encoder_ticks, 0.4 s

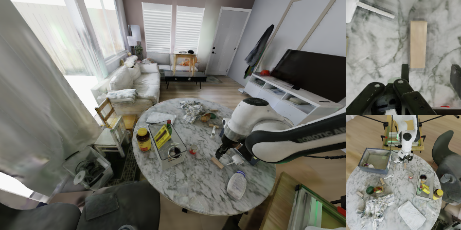R joints -3 2 7 -149 -2 152 5, 439 35 101, 0 -1 -100, -1 100 -1, 50. Camera 381 449 609, 60 -50 -63, -61 -79 5
2017,2066,2129,355,2027,3776,2107,50

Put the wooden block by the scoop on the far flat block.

2013,2074,2127,366,2039,3774,2090,50
